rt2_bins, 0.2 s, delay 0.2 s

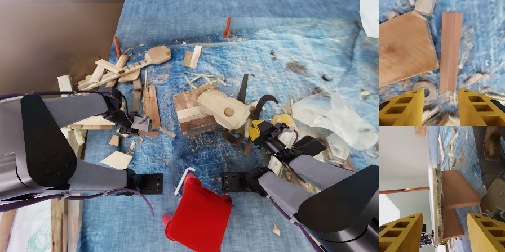R 225 -268 123, 86 47 -22, -19 -12 -97, 47. L 251 254 38, 0 -22 -98, -99 13 -3, 34. Camera 56 20 596, 34 -2 -94, -2 -100 1

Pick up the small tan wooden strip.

0 128 128 128 128 127 128 129 128 128 128 127 128 128 164
